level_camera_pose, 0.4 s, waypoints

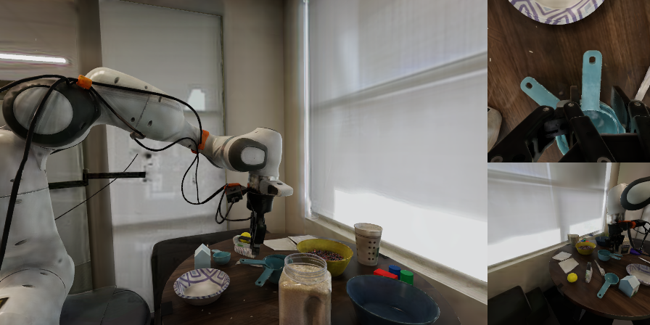R 26 288 681, -14 99 -1, -8 0 100, 37. Camera 392, 0 5 100, 100 2 0
R507572420486599499492500600037

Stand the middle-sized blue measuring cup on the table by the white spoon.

R506582420487599499491500600038
